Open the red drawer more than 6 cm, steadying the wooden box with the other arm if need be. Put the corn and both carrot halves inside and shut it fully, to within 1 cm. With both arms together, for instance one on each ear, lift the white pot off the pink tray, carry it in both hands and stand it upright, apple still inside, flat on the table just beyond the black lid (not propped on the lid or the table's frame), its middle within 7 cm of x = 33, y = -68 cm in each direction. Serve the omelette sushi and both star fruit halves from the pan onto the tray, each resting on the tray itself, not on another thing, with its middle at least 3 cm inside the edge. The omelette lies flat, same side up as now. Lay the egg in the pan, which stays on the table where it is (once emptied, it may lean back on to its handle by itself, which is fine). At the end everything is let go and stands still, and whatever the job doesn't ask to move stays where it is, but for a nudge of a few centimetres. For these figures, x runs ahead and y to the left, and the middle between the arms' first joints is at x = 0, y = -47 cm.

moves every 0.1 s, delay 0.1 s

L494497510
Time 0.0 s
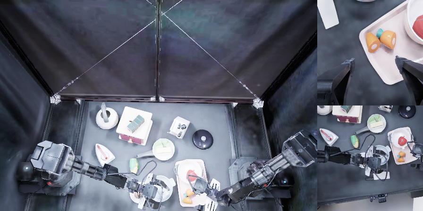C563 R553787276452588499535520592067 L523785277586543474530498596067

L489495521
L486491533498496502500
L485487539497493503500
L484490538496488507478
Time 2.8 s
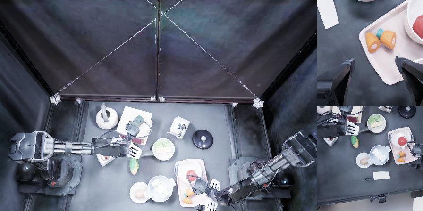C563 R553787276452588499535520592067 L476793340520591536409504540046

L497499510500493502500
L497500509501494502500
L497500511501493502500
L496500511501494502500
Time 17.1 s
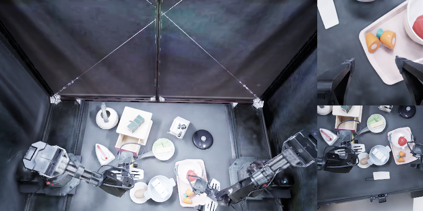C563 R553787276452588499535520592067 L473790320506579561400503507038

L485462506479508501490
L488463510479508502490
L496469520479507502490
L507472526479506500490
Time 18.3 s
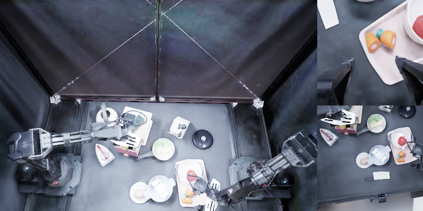C563 R553787276452588499535520592067 L470783338505599511403502526038

L504521508497501500490
L504520508497501499490
L504513506
L503512505498500499490
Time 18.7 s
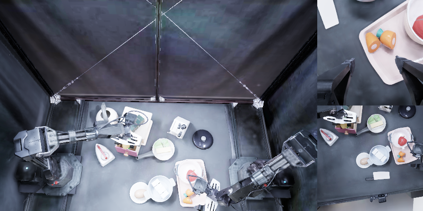C563 R553787276452588499535520592067 L470790340505600508404503526038

L503512505
L503512506498500500490
L504508504
L503507503
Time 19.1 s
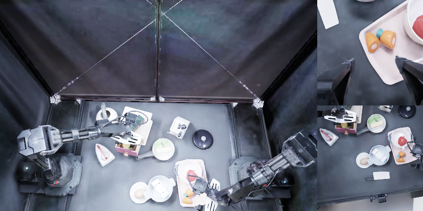C563 R553787276452588499535520592067 L470794341503600505403502526038

L505506503
L505507504499501499490
L503508504
L503508504
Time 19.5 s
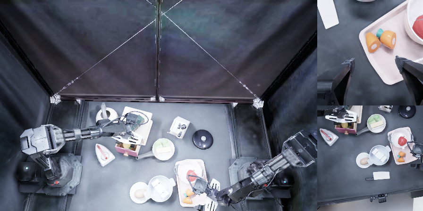C563 R553787276452588499535520592067 L470797342503600504404502526038

L504505503499500499490
L504502502
L503501502
L504500502
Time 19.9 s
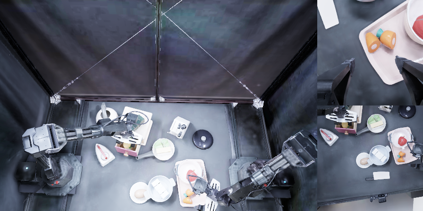C563 R553787276452588499535520592067 L470798342503600503403502526038

L504499502
L504499502
L504499502
L504498501500500498514
L503498501500500499512
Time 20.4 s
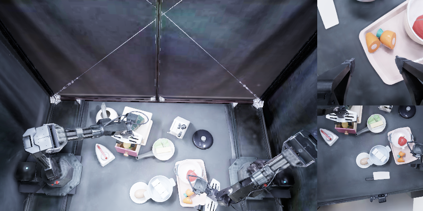C563 R553787276452588499535520592067 L470798343503600503403502526039

L502498501501500499510
hold
hold
hold
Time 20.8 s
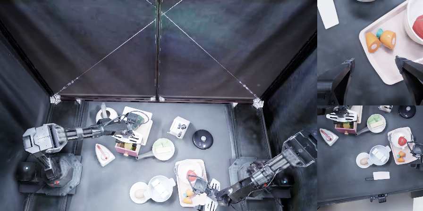C563 R553787276452588499535520592067 L471798343504600504404503526049

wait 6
R499501501501496497500 L500489499
R497501502501492494500 L500478498
R495501504501489490500 L500467499
R493500504501488488500 L501460500
R494501503501488487500 L494460501
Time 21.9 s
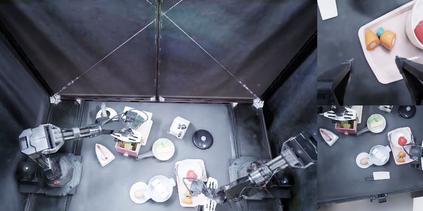C563 R553788277462592495521513597067 L470789343503600503403502526049

R494500503501488487500 L486462502
R494500502501487487500 L477466504
R494500503501487487500 L472470507
R494500503501487487500 L468474508500500500478
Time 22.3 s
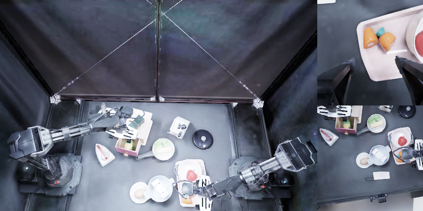C563 R551788278479598493504508600067 L464777343505600504404503527049

R494499503501486487500 L465477506499500501478
R493499503501486487500 L464478506499500501488
R494499504502486487500 L464480506
R494499504502486487482 L463482506
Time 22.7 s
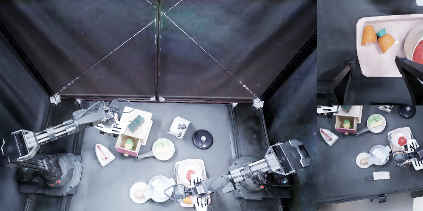C563 R549789279497600494485506599067 L452768345505600504404503527028

R494499504501487488482 L466483506
R495498503500492492490 L477489504
R495498502501493494500 L480492503
R495497501501492494500 L482493503
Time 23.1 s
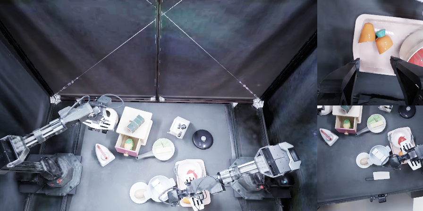C563 R548790280511599496472507596050 L443763347505600505404503527028

R495498502501492494500 L482494504
R496498502500494495500 L485496503
R495498503501491493500 L490499501
R494498504502487490500 L495501501
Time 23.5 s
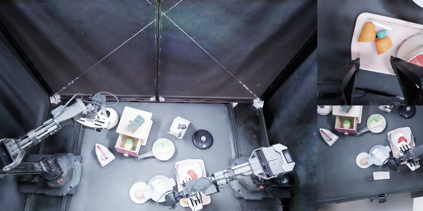C563 R547790280519598499462508592050 L438760348505600505404503526028

R495498505502485488500 L498502500
R495498505502485487500 L499503501
R495498505502485487500 L499503501
R494497505502485488500 L499503501
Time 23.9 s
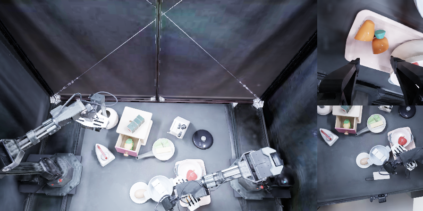C563 R545791282535594507447513584050 L438760348505600505404503526028

R495497505502486489500 L499503501
R494498504502486490500 L500502500
R496497501501491493500 L500502500
R498497499500496497500
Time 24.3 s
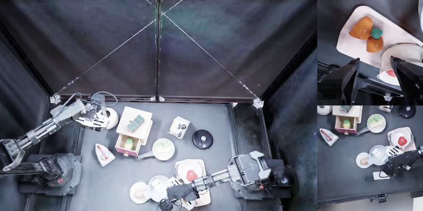C563 R544792283545588516436519575050 L437760348504600504404503526028

R499496498
R498496497
R498496497
R499497497
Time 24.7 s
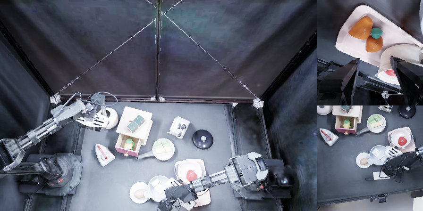C563 R543792283545588516436519574050 L437760348504600504404503526028

R499497498
R500497499
R500498500
R499498499
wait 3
R499498500
hold
hold
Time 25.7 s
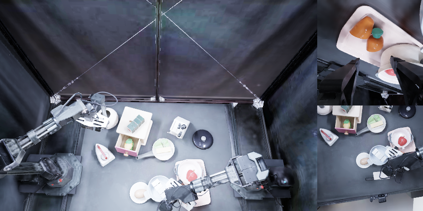C563 R543791283545588516435519574050 L437760348504600504404503526028

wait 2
R502507500
R504514500500500502500
R506518500
R508519501
R508513501
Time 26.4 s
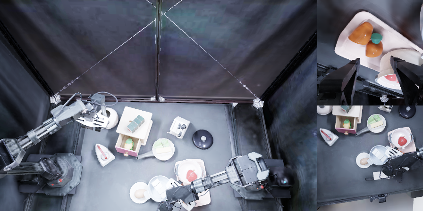C563 R543795282542590516434518573050 L437760348504600504404503526028

R508513501
R508514502
R508515502501501497500
R508513502502501497500
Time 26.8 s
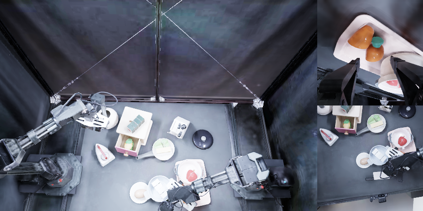C563 R544797282541590515434518573050 L437760348504600504404503526028

R509512502502501497500
R509513503502500497500
R508514503501500497500
R508515503501500497500
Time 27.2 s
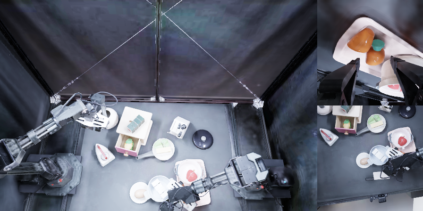C563 R545799282541590515434517573050 L437760348504600504404503526028

R508513502501501497500
R508510502502501497500
R508508502501501497500
R507508503501500497500
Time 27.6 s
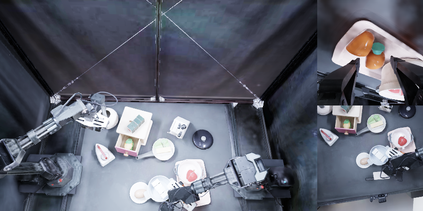C563 R545800282541590515434517574050 L437760348504600504404503526028

R507507503501500497500
R507507502502500497500
R505505502
R503503502501500499460
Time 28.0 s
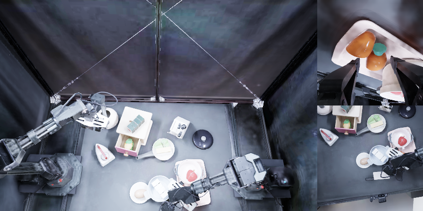C563 R546801283543589516435518574050 L437760348504600504404503526028

R502502501500500499460
R501501500500500500465
R501501501500500500469
R501501501500500499469
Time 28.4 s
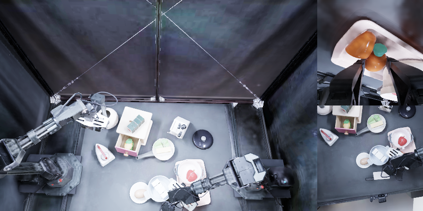C563 R546802283543589516435518574032 L437760348504600504404503526028

R501501501500500500470
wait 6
R499488501501498501490
R498477501501496503490
R493464504501493505490
R487456506501491507490
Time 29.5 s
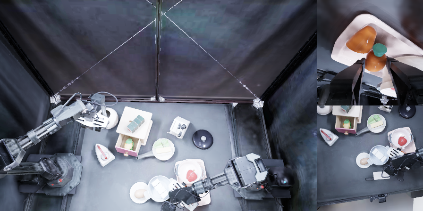C563 R547797284542589519432516571032 L437760348504600504404503526028

R479454509501491508490
R474454509501491509490
R470457511501492509490
R467459514502492509490
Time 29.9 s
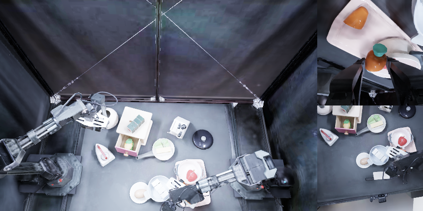C563 R541784286533591525423511563032 L437760348504600504404503526028

R463462516502492509490
R461464519501493509490
R460468519501493509490
R461473521502493508490
